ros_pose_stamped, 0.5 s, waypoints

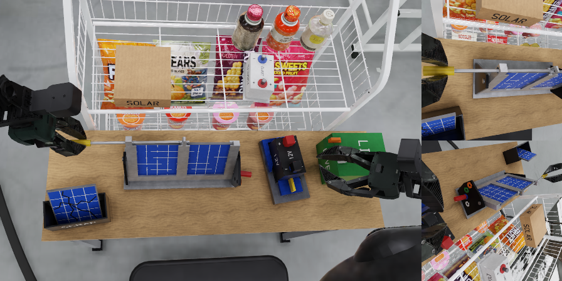R 329 -165 100, 32 72 -62, 91 -42 -1, 30. L 395 359 57, 0 -43 -90, -100 0 0, 13. Camera 133 204 854, 31 -15 -94, -5 -99 14
right_pose: {position: {x: 0.3288, y: -0.1655, z: 0.0995}, orientation: {x: -0.760, y: -0.482, z: -0.365, w: 0.239}}
right_gripper: {position: 0.0303}
left_pose: {position: {x: 0.3949, y: 0.3594, z: 0.0574}, orientation: {x: 0.691, y: -0.688, z: 0.156, w: 0.158}}
left_gripper: {position: 0.0129}

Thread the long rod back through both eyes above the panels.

right_pose: {position: {x: 0.3294, y: -0.1655, z: 0.0995}, orientation: {x: -0.760, y: -0.482, z: -0.365, w: 0.239}}
left_pose: {position: {x: 0.3952, y: 0.3412, z: 0.0582}, orientation: {x: 0.690, y: -0.689, z: 0.156, w: 0.159}}
left_gripper: {position: 0.0000}
